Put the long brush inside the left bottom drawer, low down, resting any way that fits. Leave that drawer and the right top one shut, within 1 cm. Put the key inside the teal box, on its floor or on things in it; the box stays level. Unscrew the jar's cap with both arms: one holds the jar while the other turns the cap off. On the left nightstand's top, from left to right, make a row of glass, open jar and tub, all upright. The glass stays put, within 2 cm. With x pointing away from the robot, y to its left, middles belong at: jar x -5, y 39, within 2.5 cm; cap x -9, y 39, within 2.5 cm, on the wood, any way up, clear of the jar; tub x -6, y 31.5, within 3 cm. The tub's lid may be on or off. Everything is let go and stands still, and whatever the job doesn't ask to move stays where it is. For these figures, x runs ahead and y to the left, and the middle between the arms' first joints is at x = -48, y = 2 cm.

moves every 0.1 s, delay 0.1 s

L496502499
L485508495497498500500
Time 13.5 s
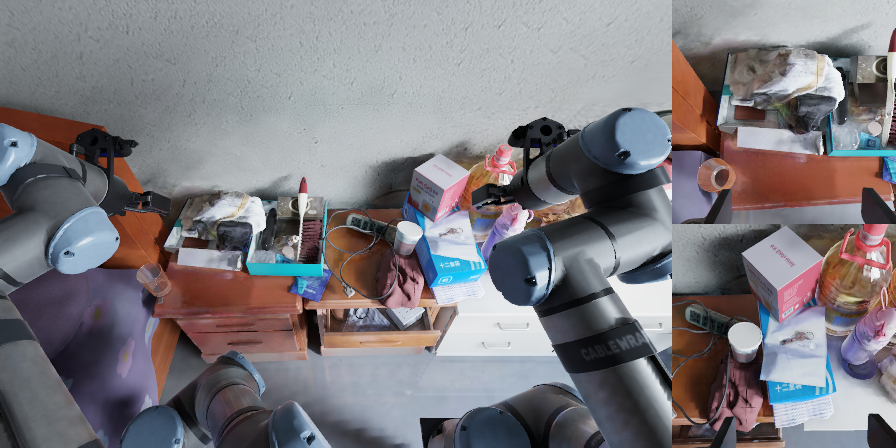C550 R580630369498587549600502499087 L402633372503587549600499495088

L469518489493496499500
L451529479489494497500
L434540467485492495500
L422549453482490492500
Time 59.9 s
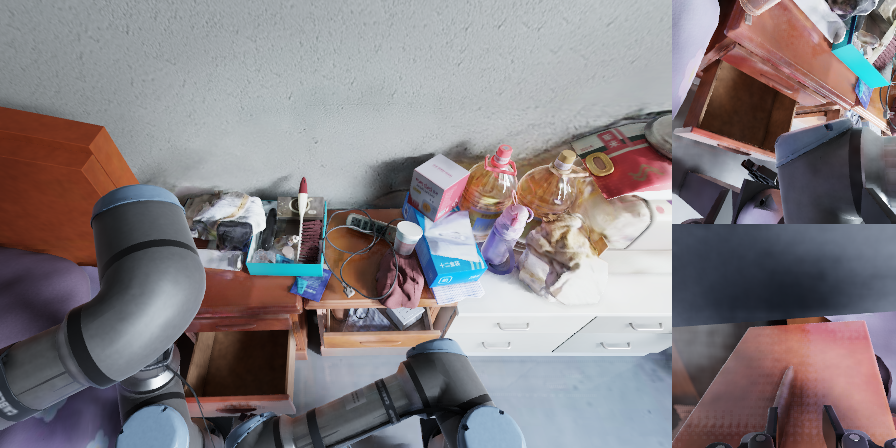C550 R424794307410526534478404517034 L364667299550576542575438524087

R508483495488485489500
R509482495487484489500
R509481495486483488500
R508482496487485489500
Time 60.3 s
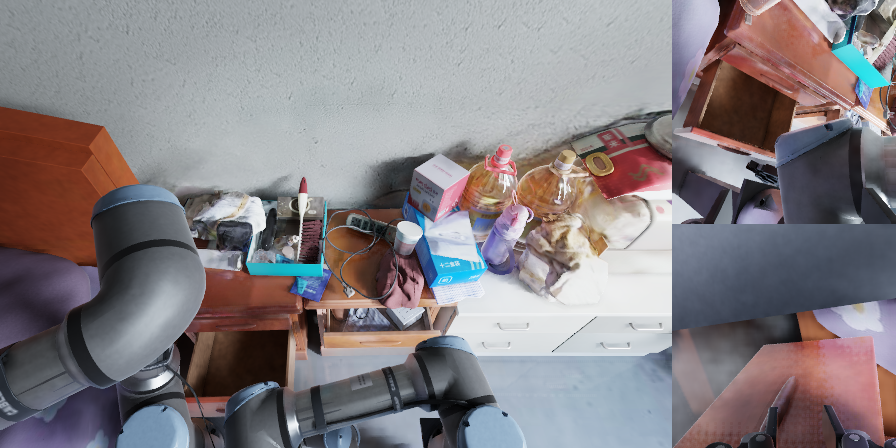C550 R426790306409538519466409522034 L364667299550576542575438524087

R509481496486484488500
R510480496486483488500
R509482496487485489500
R509481496487484489500
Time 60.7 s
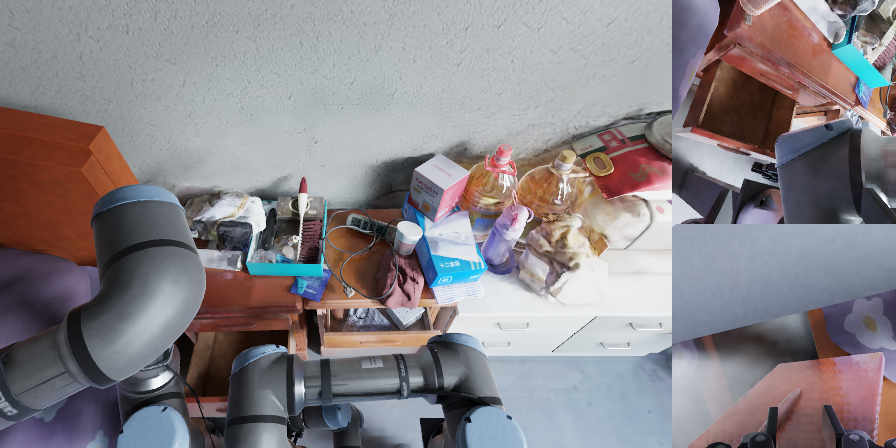C550 R428786305413549502454416527034 L364667299550576542575438524087

R510480495486483488500
R509482496488485490500
R509480496487484489500
R510479496486483488500
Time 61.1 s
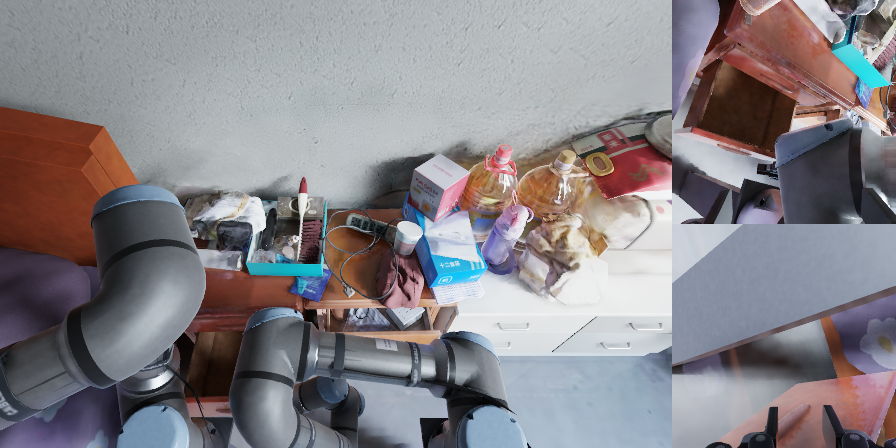C550 R430782304419556485442424528034 L364667299550576542575438524087

R509481496487485489500
R507485497490489492500
R505489498494493495500
R502493499497496498500
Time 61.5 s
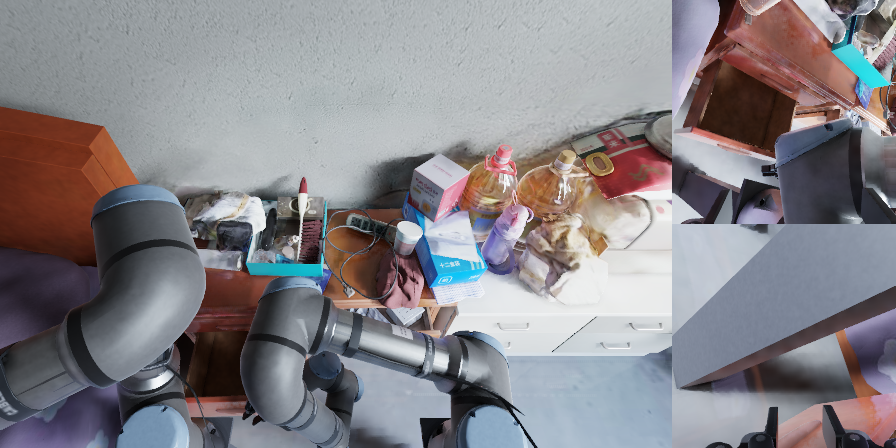C550 R432778303427561470432432528034 L364667299550576542575438524087

R501496500
R500497500
hold
hold
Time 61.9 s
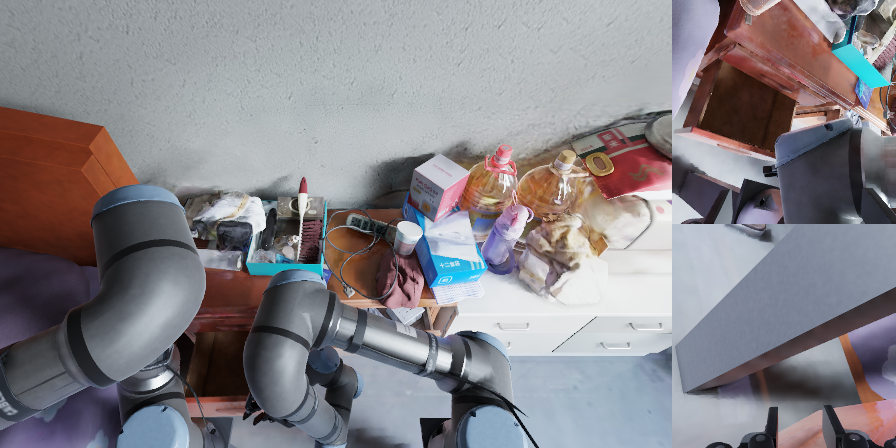C550 R433777303429562467430434527034 L364667299550576542575438524087

hold
R498497502
R495494507501501500500
R489487515502502499500
R483479526503503498500
R478469537505504497500
